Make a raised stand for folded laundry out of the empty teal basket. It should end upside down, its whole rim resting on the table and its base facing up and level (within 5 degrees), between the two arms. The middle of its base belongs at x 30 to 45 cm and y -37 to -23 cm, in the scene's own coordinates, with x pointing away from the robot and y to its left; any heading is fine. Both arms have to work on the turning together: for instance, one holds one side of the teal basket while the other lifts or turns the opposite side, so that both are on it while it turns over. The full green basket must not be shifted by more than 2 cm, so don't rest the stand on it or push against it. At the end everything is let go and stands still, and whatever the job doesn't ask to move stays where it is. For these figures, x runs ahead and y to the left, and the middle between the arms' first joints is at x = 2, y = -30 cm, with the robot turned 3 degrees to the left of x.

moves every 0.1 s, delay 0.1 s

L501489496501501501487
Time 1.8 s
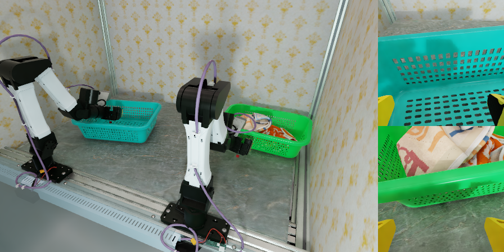C529 R550632459547546575582508443094 L406628520523539589596502474093

L502478492502501503487
L504465484506505511480
L507457478511508519487
L509459469515511529481
L507466462516511536487
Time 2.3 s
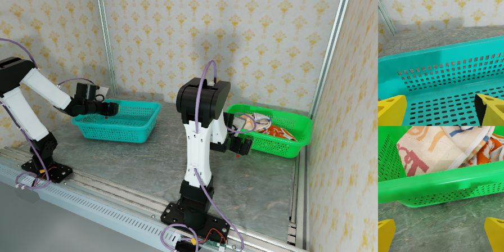C529 R550632459547546575582508443094 L408618515527535590594511468065

L505474454518510542480
L503481449519509545487
L502489446520506547493
L500493446522504548500
L498501447523502549500
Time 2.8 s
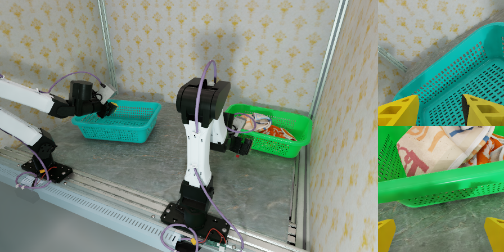C529 R550632459547546575582508443094 L417605494535523591570557458043

L496505450525499548500
L493513455526497546500
L492518460526495543500
L490525472526493538500
L491527481525493532500
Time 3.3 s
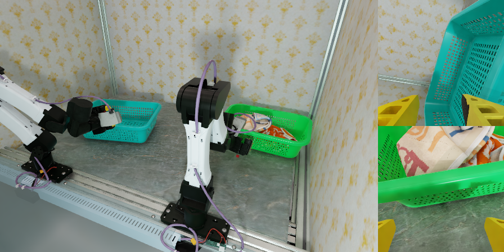C529 R550632459547546575582508443094 L423611471538517591520595474043

L489524492518493519500
L492517497512494505500
L495499500506494493500
L497491500503495490500
L498484500502496488500
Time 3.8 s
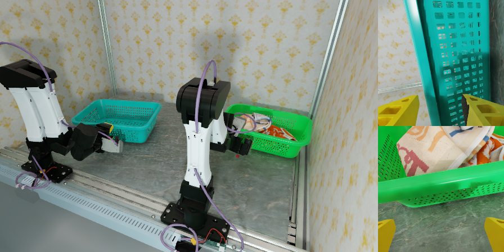C529 R550632459547546575582508443094 L421626467533510594488599493043

L497488500501496492500
L496491500501497495500
L495495500501497498500
L496496500
L497499501
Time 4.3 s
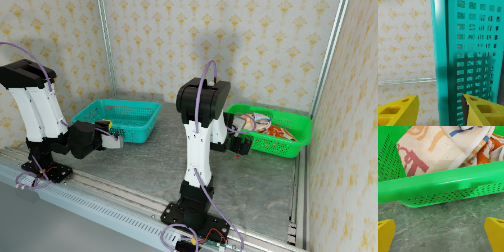C529 R550632459547546575582508443094 L421622467531507595496600494043

hold
hold
hold
hold
L496503506501497501500
L491505511501494500500
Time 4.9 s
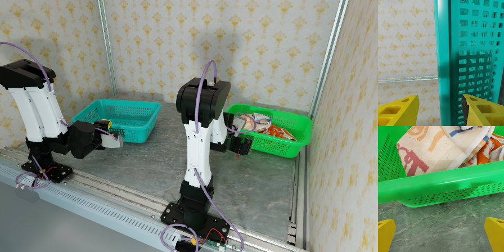C529 R550632459547546575582508443094 L420622467530506595497600494043

L487504517501490500500
L483501521502487499500
L484498520502488498500
L486499517502489499500
L489497513501492498500
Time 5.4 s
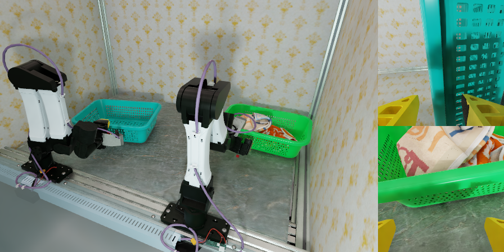C529 R550632459547546575582508443094 L416624473518505598496600495043

L492497511501494498500
L495499507501496499500
L497499504
L498499503
L498499503
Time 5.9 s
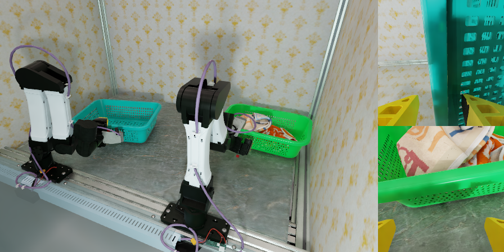C529 R550632459547546575582508443094 L414623475513504599498600496043

L498500503
L498500503
L498501502
hold
hold
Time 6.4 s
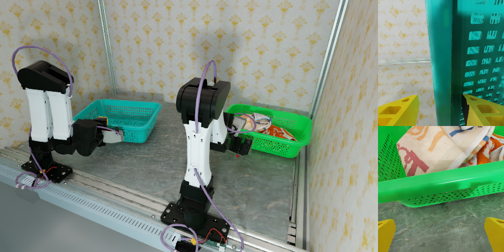C529 R550632459547546575582508443094 L414623476511504599498600497043

hold
hold
hold
hold
L501500500499500500460
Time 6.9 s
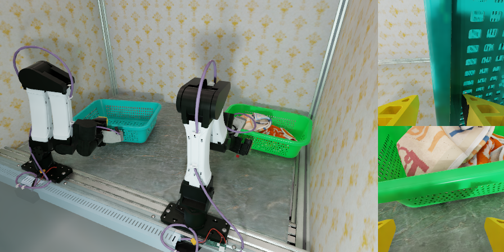C529 R550632459547546575582508443094 L413623476511503599498600497043

L501500500499500500460
L501500500500500500480
L501501500500501501488
L501501500500501501488
L501501500500501501488
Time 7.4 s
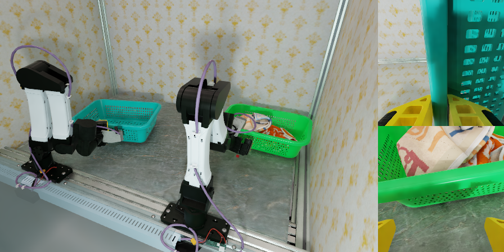C529 R550632459547546575582508443094 L413623476511504599499600496013

R497499500499496498487 L502487500
R495498499499491496487 L503474501501502501490
R490496498498485492480 L509468503501507501490
R488493498499480489486 L515469506501511501490
R485486500501475484479 L524480509501518503490
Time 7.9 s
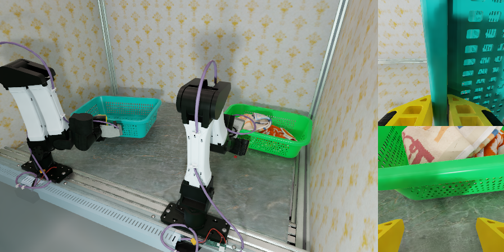C529 R548634458542549576586504450072 L413616477513503599500600497013

R483478503504471481486 L531485510501524502490
R480473504507466476480 L538490510501530501490
R478470505509463473487 L543490508501536498490
R475469504511461470492 L546490505501541496490
R473468504514459467500 L547488502502545494490
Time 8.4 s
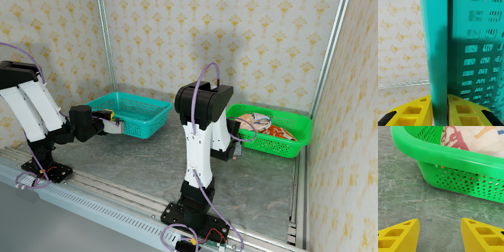C529 R542634456522546586598488482043 L420616484535508593492600495013

R470467503517457464500 L548485497502549493490
R469468502519457462500 L548483492503551492490
R467472501521457460500 L549482486504555492490
R466477498522458460500 L549481481505558493490
R466479496524460459500 L545482476504559493490
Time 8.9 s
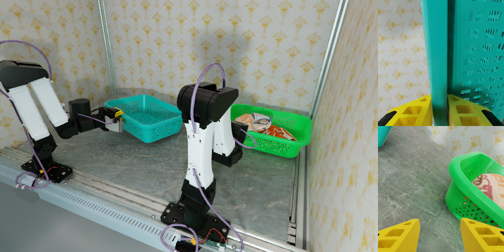C529 R534628456492529595585452522042 L429618492570511570492599492013

R467478495527461459500 L539483471503559493490
R468478494529463460500 L532484468503557493490
R471478494530465462500 L525486469503555493490
R475477495531469464500 L517491471502550495490
R478478496531471466500 L512496472501546497490
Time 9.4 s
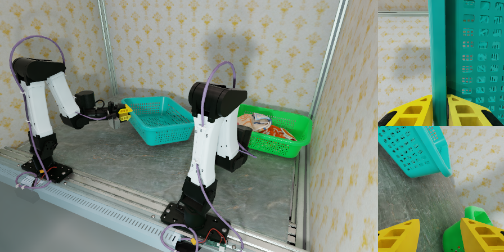C529 R523624454459514590545417533042 L439615490598505520495600497013

R480482495529475470500 L508499474500541499490
R482485495526477473500 L506502477499537500490
R485488495523481478500 L503505480498531501490
R487489496520483482500 L502505481499528500490
R491494497513489488500 L500504484499520500490
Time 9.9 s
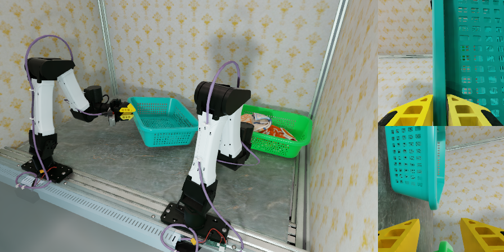C529 R518620453439504579509401512042 L443614487598502480497600500012

R494495498509493492500 L499503487499514500490
R497495499505495495500 L499502490499510501490
R498496500504496497500 L499502492499508501490
R498497501502497499500 L500501494499506500490
R499497501 L499501493498505501490
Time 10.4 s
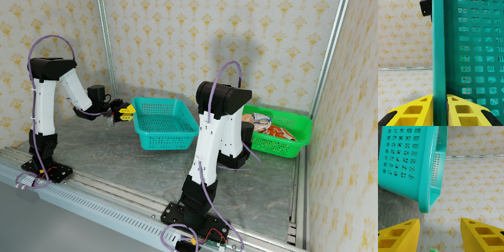C529 R516619452435503576500400504042 L443614485595502470498600501012

R499498501 L499501493497505501490
L500501495498504501490
L500500496498503500490
L501500498
hold
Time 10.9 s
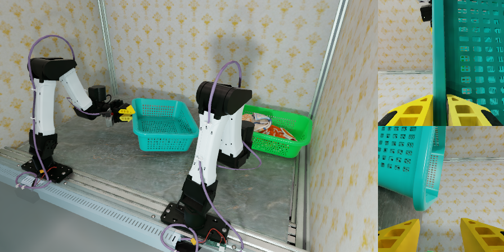C529 R516618452434502575499400502042 L443615484594502466498600500012

hold
hold
hold
hold
hold
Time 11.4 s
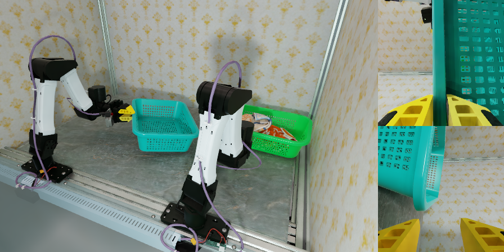C529 R516618452433502575500400503042 L443615483594502465498600499012

hold
hold
L500509501
L500518501
L500524501
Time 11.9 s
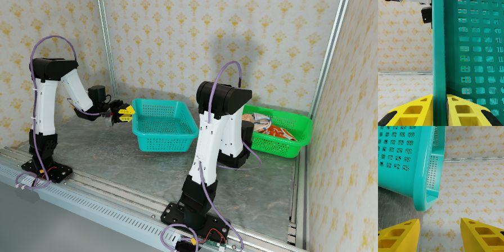C529 R516618452433502574500400503042 L443615483593501464498600500012

L500526501
L500521501
L500516502499497501490
L501510502499496501530
L501508502499496501530
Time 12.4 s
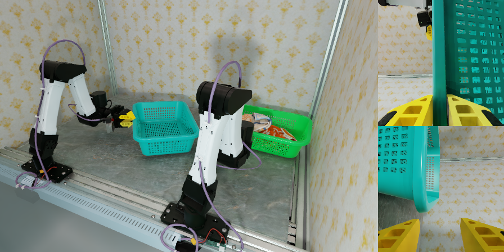C529 R516618452433502574500400503042 L443621483593501462499600500016

L501506502499496501523
L500503502501497501500
L500503502502497500500
L500502502503497500500
L500500501504498499500
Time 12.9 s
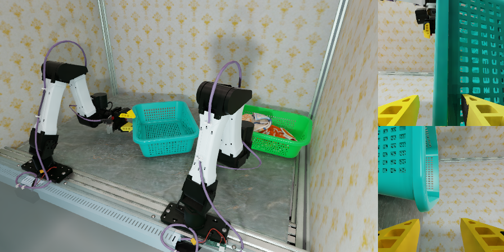C529 R516618452433502574500400503042 L443624483593502463497600496042

L500499500503498499500
L499497500
L500497500
L500496500
L500495500
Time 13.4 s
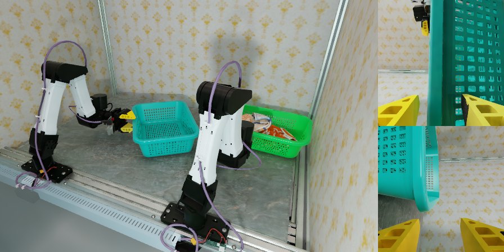C529 R516618452433502574500400503042 L443625483594502466496600496042

L500495500
L500496500
L500496500
L500497500
L500498500
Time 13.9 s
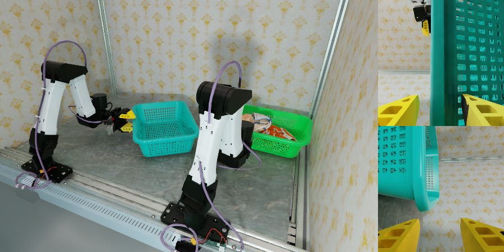C529 R516618452433502574500400503042 L443624483594502466497600498042

hold
hold
hold
L501500501499490502500
L501500503499479503500
L502500506500468504500
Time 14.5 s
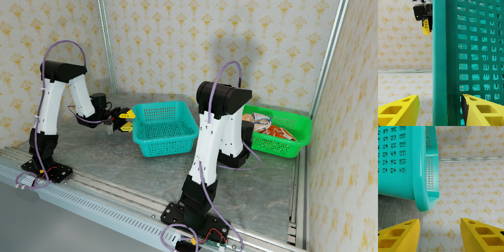C529 R516618452433502574500400503042 L442624483595503470497600498042

L505500510501462504500
L506500514501462504500
L504499518501463503500
L501498520502469502500
L500498519502475501500
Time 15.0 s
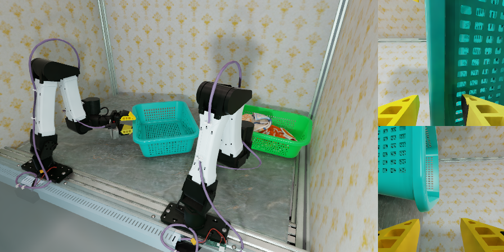C529 R516618452433502574500400503042 L443625482599510507490599496042

L499497516501483500500
L499496512501489499500
L499495508501494499500
L500496504501497499500
L501497501
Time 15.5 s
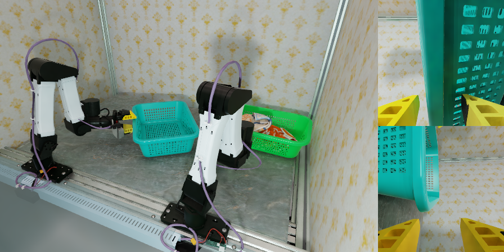C529 R516618452433502574500400503042 L443625486596512524489599496042

hold
hold
hold
hold
hold
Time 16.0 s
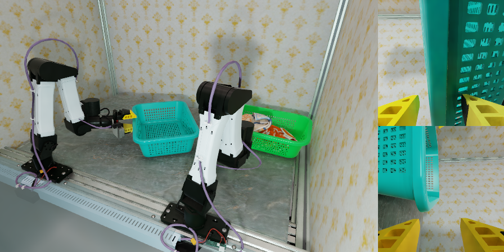C529 R516618452433502574500400503042 L443624486596512525489599496042

L500499499500500499460
L500499500500500499460
L500500500500500500481
L500502500499500500487
L500503499499501500487
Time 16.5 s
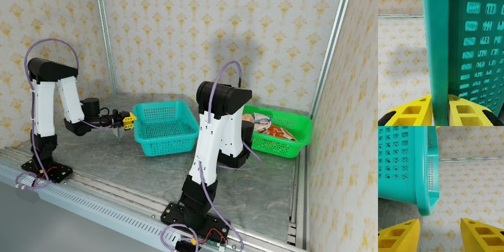C529 R516618452433502574500400503042 L443623486596510526490599497014

L500503499499501500487
L500487499499500498490
L500471500500500496490
L499464500500503495490
L500463499501506495490
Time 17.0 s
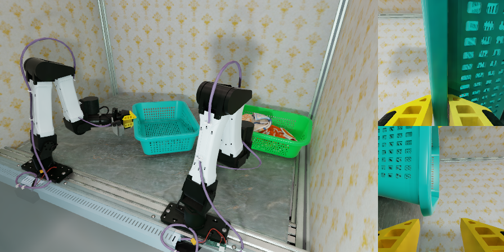C529 R516618452433502574500400503042 L443619486596508526492600497013

L500477498500514497490
L501483499501521497490
L502485500502528496490
L503489496503533496490
L502497491502536498490
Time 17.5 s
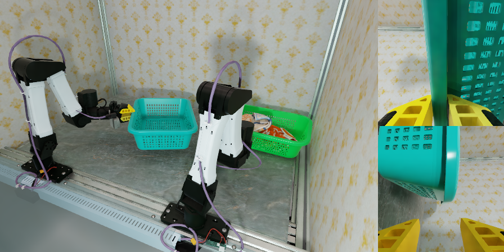C529 R516618452433502574500400503042 L443614486599505509496600496013

L499501487502537498490
L498502488503533499490
L496504489503529499490
L495502492502520499490
L495502495501512499490
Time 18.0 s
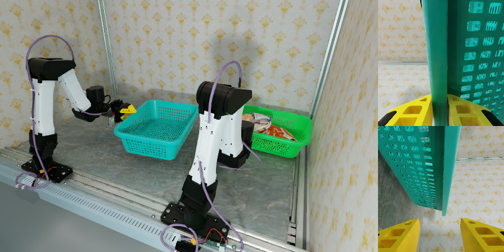C529 R516618452433502574500400503042 L444614484596502473497600498013

L496502499500507500490
L497500502501504500490
L497499504
L498499505
L498498504
